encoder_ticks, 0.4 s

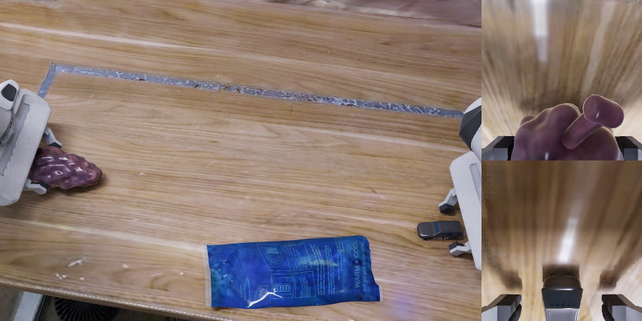R joints -8 35 -1 -122 44 136 78, 511 -278 19, -9 49 -87, -98 -19 0, 63. L joints 35 36 -10 -117 -37 131 9, 504 413 39, 5 -58 -81, 100 6 1, 71. Camera -14 -14 884, 57 10 -82, 17 -99 0
1955,2445,2032,665,2544,3595,2934,63,2450,2453,1937,711,1622,3540,2152,71

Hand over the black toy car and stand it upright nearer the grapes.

1954,2449,2031,670,2545,3591,2929,64,2445,2458,1942,719,1632,3539,2148,30
